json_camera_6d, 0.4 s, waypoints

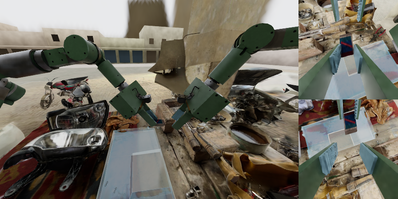R 96 76 341, -49 75 44, 18 -41 89, 44. L 13 76 359, 63 74 22, -17 41 -90, 26. Base. Camera 430, 0 -91 -42
{"right": {"position": [0.096, 0.076, 0.341], "rotation": [-0.851, -0.521, -0.068, 0.180, -0.411, 0.894], "gripper": 0.044}, "left": {"position": [0.013, 0.076, 0.359], "rotation": [0.757, -0.530, -0.383, -0.170, 0.407, -0.898], "gripper": 0.026}, "base": [0.000, 0.000, 0.000]}

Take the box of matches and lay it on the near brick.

{"right": {"position": [0.088, 0.075, 0.344], "rotation": [-0.850, -0.521, -0.078, 0.171, -0.412, 0.895], "gripper": 0.044}, "left": {"position": [0.012, 0.076, 0.359], "rotation": [0.758, -0.530, -0.381, -0.167, 0.408, -0.898], "gripper": 0.020}, "base": [0.000, 0.000, -0.001]}
